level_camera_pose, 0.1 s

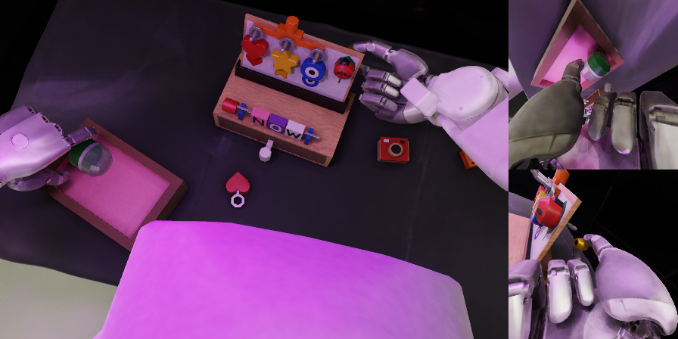R 168 664 400, -83 -16 54, 25 -96 10, 19, tips -46 -82 197, -43 -108 196, -26 -77 97, -6 -78 92, 12 -86 82. L -300 689 228, 1 96 29, 51 -25 82, 64, tips -55 60 197, -54 138 198, -27 81 95, -5 83 90, 13 89 80. Camera 794, 0 96 28, 100 0 0
R542666350417484554525404510019t500500500i500500500m500500500r500500500l500500500 L425672307501596529551475582064t500500500i500500500m500500500r500500500l500500500

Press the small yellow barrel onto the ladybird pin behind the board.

R542663351421475556537408510000 L425672307501596529551475582065
